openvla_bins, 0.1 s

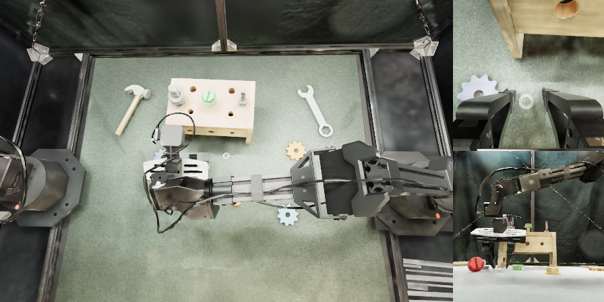R -115 19 654, 2 -31 95, 100 0 -3, 31. L -362 36 405, 24 26 94, 3 -97 26, 49. Camera 645, -5 -25 -97

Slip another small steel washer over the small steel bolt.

128 128 128 128 128 128 126 128 128 128 128 128 128 217
